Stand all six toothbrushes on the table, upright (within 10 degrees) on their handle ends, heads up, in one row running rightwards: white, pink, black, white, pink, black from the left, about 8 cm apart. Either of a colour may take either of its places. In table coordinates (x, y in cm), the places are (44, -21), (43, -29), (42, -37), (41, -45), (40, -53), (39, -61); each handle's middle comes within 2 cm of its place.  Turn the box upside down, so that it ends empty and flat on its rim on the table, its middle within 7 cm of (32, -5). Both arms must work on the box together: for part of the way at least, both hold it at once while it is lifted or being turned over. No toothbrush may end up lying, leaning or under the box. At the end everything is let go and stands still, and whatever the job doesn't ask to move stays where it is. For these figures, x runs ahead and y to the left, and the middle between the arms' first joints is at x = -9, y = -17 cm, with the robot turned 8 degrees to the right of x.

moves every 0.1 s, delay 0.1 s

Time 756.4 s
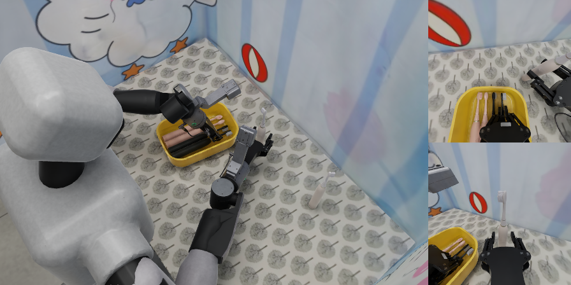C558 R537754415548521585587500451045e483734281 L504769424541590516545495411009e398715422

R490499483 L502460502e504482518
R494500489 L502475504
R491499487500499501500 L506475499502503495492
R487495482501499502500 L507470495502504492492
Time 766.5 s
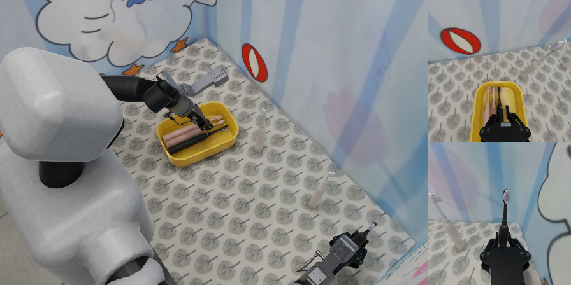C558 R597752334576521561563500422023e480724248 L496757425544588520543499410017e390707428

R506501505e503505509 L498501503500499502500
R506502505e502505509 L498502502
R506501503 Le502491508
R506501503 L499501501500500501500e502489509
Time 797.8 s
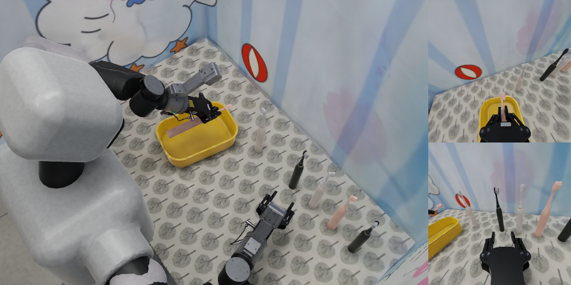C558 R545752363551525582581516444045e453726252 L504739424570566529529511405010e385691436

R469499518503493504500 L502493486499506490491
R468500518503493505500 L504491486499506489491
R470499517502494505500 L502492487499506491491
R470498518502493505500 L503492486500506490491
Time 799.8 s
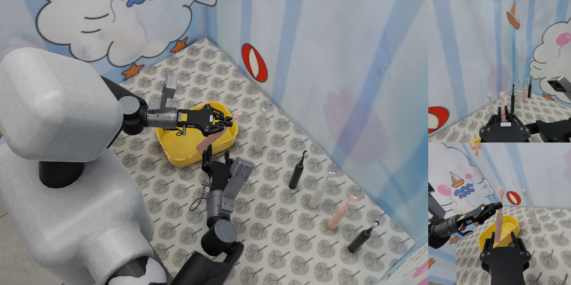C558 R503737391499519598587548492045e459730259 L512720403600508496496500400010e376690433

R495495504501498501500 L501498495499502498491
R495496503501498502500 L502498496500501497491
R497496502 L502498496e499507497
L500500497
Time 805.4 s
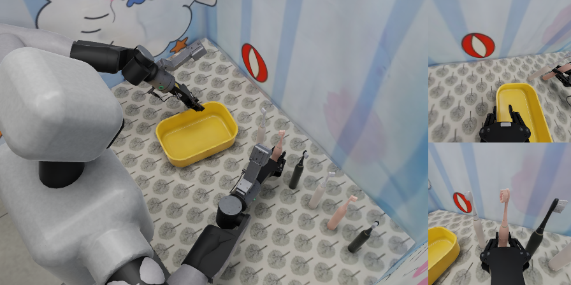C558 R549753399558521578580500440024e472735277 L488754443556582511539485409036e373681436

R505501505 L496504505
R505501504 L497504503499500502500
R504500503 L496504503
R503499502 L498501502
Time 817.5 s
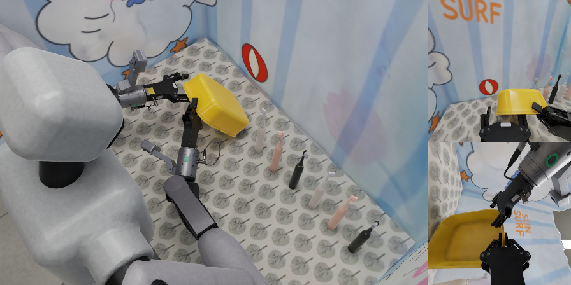C558 R488723426515471595468408477006e515718296 L484731444591520537538499408069e363670432

R500498500 L499503500
L499503500
L499503500
L499503500
L499503500
L499502500
L499502499
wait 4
R500501500
R500502500
R501504500
R500505501
R500504501499500500529
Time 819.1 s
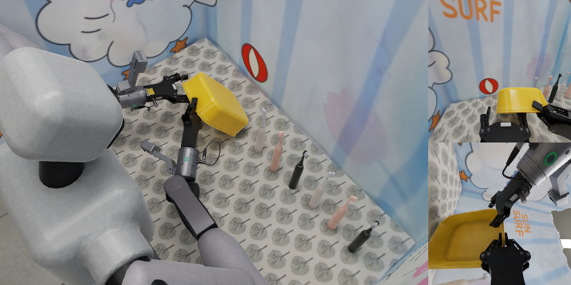C558 R489724425515471595468408477006e515718296 L484731443590521537538499408069e363670432

R500502500499500500529
R500502500500500500522
R500503500499500500505
R500505500
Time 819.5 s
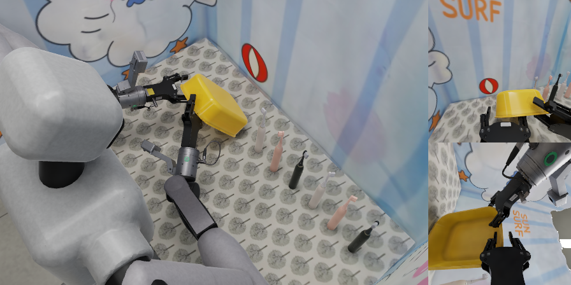C558 R489723426515471594468408477033e515718296 L484731443590521537538499408069e363670432

R500503500
R500504500
R499506494
R498508488
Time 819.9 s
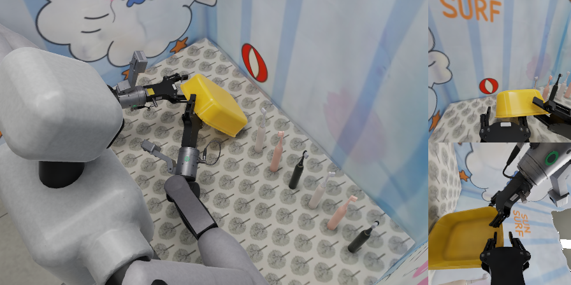C558 R488723425515471594468408476033e515718294 L484731443590521537538499408069e363670432

R496512476
R495514469
R494517466
R494516466e495505469
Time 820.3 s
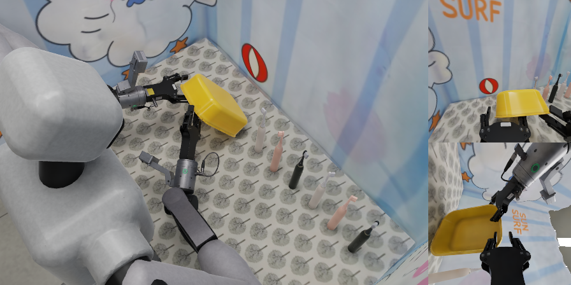C558 R487726414515470594467409476033e516718286 L484731443590521537538499408069e363670432

R499512464e497502466
R506509463
R507506472
R508503473 L494504498500500501500
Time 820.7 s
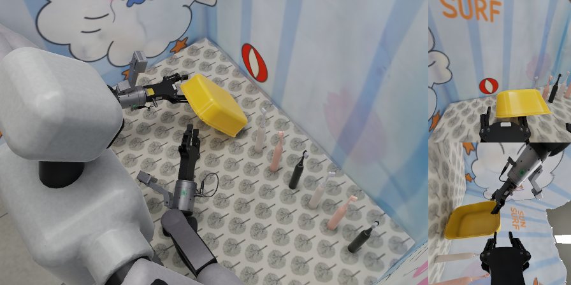C558 R487728401515471594468408476033e516717274 L484731443590521537538499408069e363670432

R510499469 L487508495
R510501472 L486509496
R507503481e498494478 L483516494499500503500
R505503486e496497483 L477523492499500504500
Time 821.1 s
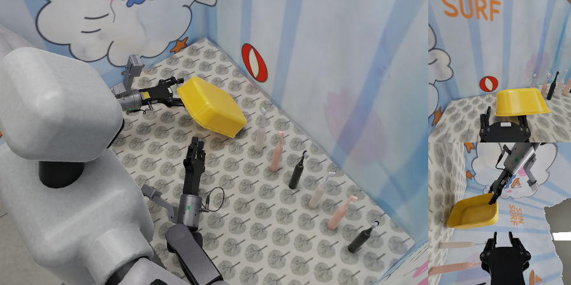C558 R490726391514470594467409476033e517714266 L479734441590522537538499407069e362669431

R504503490 L480521494499499503500
R502503495 L481523495499499503500
R500503498 L481526493
R500503499 L481528493499500503500
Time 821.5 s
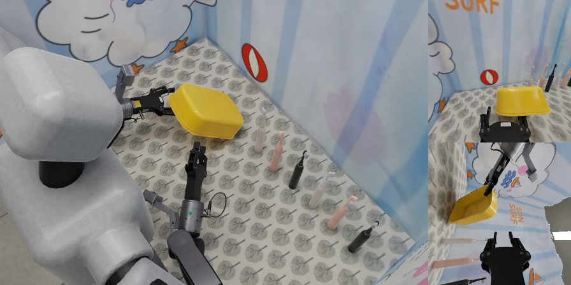C558 R491726389515471595467408477033e517713262 L471743438589525537538500408069e362670431

R500503500 L482530493498500504500
R500503500 L483531494499500503500
R500503500 L485530494499500503500
R500503500 L487531495499500503500
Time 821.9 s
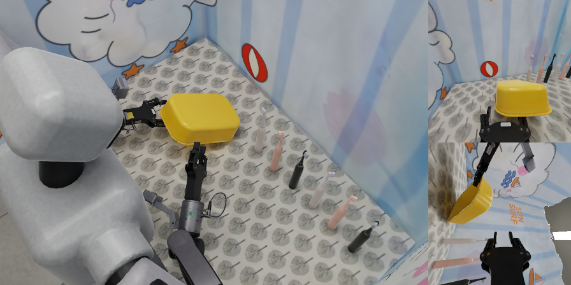C558 R491726389515471595468408477033e517713262 L465755435588529537538500408069e362675430

R500503500 L488533496499500503500
R500503500 L490527497
R500503500 L493524497499500502500
R500502500 L494526497
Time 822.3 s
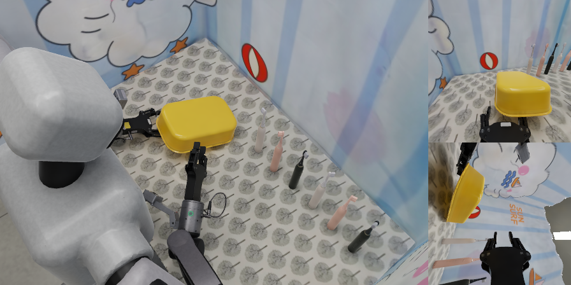C558 R492727389515471595468408477033e517713262 L461766434587532536538500408069e363681429

L495523498499500501500
L496517499499500502500e497512493
L493508498e495504495
L488503497
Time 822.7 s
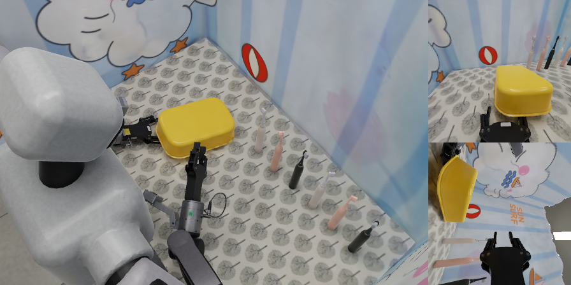C558 R492727389515471595468408477033e517713262 L459773433587534536538500408069e363685428

L484501495
L481501494
L481493493
L482486493
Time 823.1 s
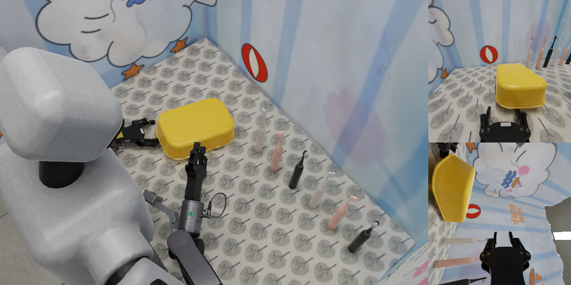C558 R492727389515472595468408477033e517713262 L452772430587534536538500408069e361682427

L488480496
L493481498
L496482499
Re496502497 L497486499
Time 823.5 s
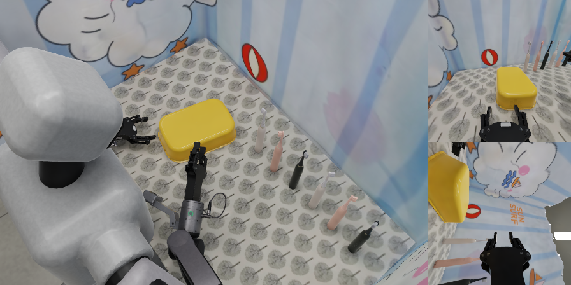C558 R492727389515472595468408477033e517713262 L449764429587534536538500408069e360675429

Re496502497 L498489500
L498491500
L498495501
L498496501
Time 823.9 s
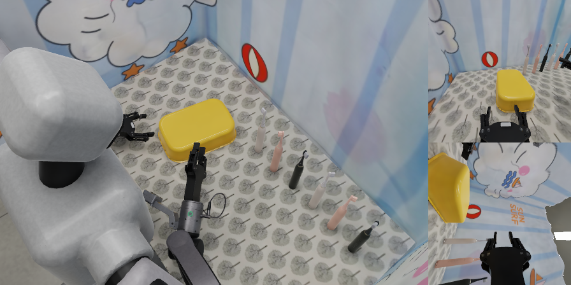C558 R491727389515472595468408478033e516713261 L449760429587534536538500408069e360671430

L498495500
L498494500
L498494500
L498495501
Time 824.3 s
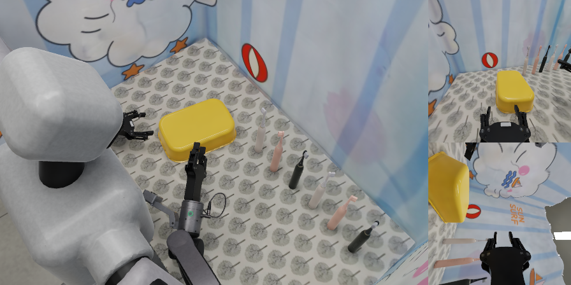C558 R491727389515472595468408477033e516713261 L449758429587534536538500408069e360670430

L498498501
hold
hold
hold
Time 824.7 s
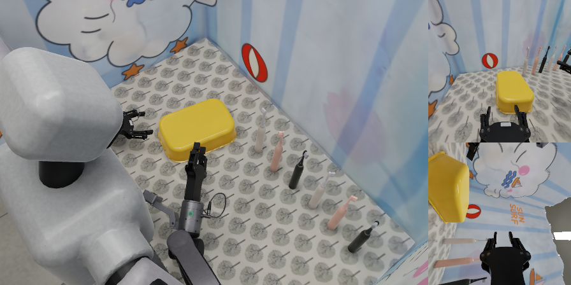C558 R491727389515472595468408477034e516713261 L449758429587534536538500408069e360668430

hold
hold
hold
hold
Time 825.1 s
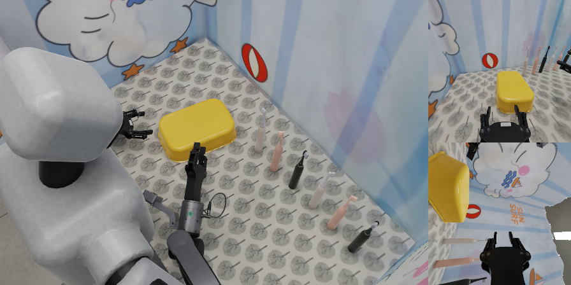C558 R491727389515472595468408478034e516713261 L448758429587534536538500408069e360668430

hold
hold
hold
hold
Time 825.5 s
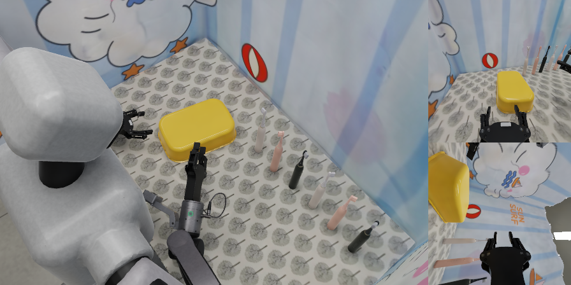C558 R491727389515472595468408478034e516713261 L448758429587534536538500408069e360668430

hold
hold
hold
hold
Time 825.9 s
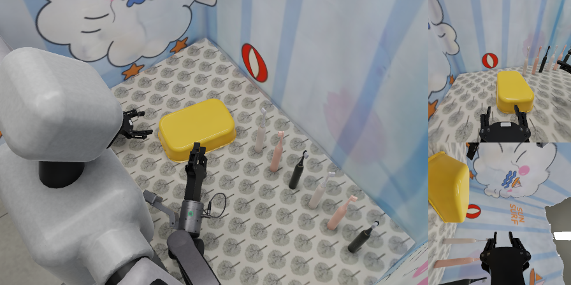C558 R491727389515472595468408478034e516713261 L448758429587535536538500408069e360668430

done
